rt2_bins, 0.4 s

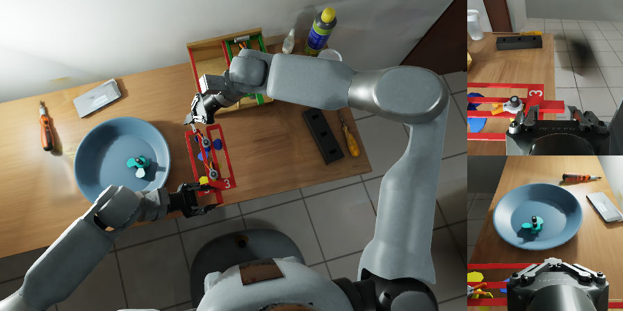R 501 111 160, -4 64 -77, 100 6 0, 0. L 277 61 126, 3 -76 -65, -100 -6 2, 44. Camera 160 34 1109, 22 -4 -97, -19 -98 0

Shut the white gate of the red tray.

0 131 128 116 128 128 128 255 128 128 128 128 128 128 255
